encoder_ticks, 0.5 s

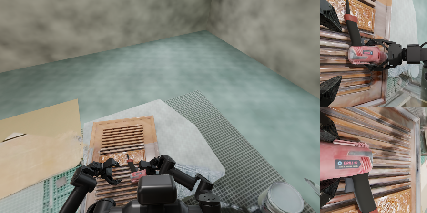R joints -35 -16 61 -96 7 42 58, 341 133 127, -14 61 -78, 98 19 -3, 74. L joints 22 54 17 -133 6 36 -73, 322 245 252, 14 -61 -78, -98 -21 0, 95. Camera -106 -18 1414, 68 -1 -73, -2 -100 0
1651,1871,2747,959,2127,2527,2714,74,2304,2659,2239,540,2121,2453,1214,95

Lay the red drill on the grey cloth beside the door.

1637,1819,2723,897,2086,2554,2699,33,2304,2659,2239,540,2121,2453,1214,94
